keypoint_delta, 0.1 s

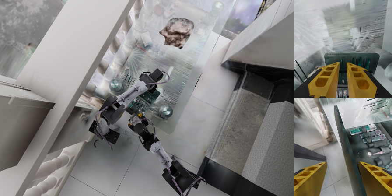R -85 1029 -9, -46 68 57, 77 -1 64, 67. L 16 1009 213, 7 99 9, 79 0 -61, 13. Camera 1043, 0 99 13, 100 0 0

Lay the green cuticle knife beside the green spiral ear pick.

R509519489509508496502510490 L496509499505499497497499502
